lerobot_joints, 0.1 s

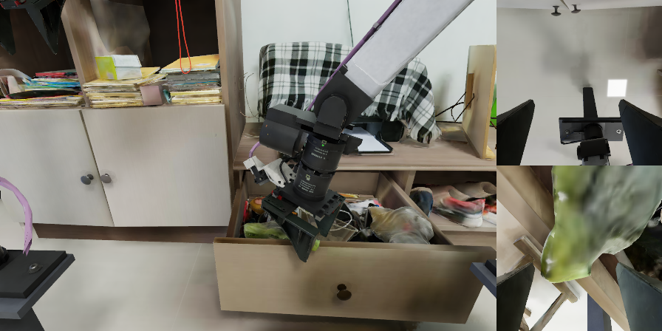R joints 66 112 60 -25 0 10, 133 -86 -29, 9 21 -97, 83 -56 -5, 83. L joints 11 86 111 -88 5 11, 274 443 314, 45 0 -89, -2 -100 -1, 87. Camera -244 -9 289, 91 8 -41, 7 -100 -4
{"right_j1.pos": 65.9, "right_j2.pos": 112.1, "right_j3.pos": 60.3, "right_j4.pos": -24.7, "right_j5.pos": -0.2, "right_j6.pos": 10.3, "right_grip.pos": 95, "left_j1.pos": 10.6, "left_j2.pos": 86.4, "left_j3.pos": 110.9, "left_j4.pos": -88.2, "left_j5.pos": 4.8, "left_j6.pos": 10.6, "left_grip.pos": 100}

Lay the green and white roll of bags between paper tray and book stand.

{"right_j1.pos": 65.7, "right_j2.pos": 112.6, "right_j3.pos": 59.7, "right_j4.pos": -23.1, "right_j5.pos": -0.5, "right_j6.pos": 10.2, "right_grip.pos": 95, "left_j1.pos": 10.6, "left_j2.pos": 86.4, "left_j3.pos": 110.9, "left_j4.pos": -88.2, "left_j5.pos": 4.8, "left_j6.pos": 10.6, "left_grip.pos": 100}
